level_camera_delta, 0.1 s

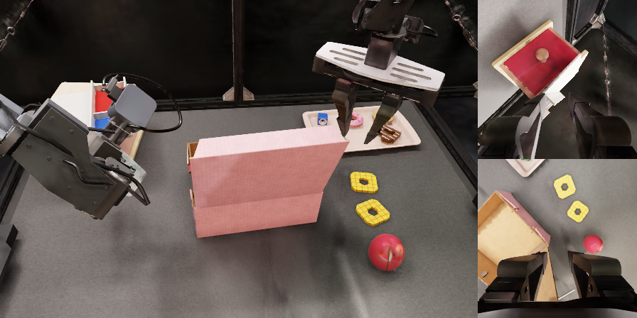R 163 343 418, -2 100 0, 85 1 -53, 25. L -240 393 450, -42 39 82, -70 -71 -2, 25. Camera 530, 0 69 73, 100 0 0

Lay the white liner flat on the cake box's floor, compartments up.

R516509475500486498501 L510496502497492487502
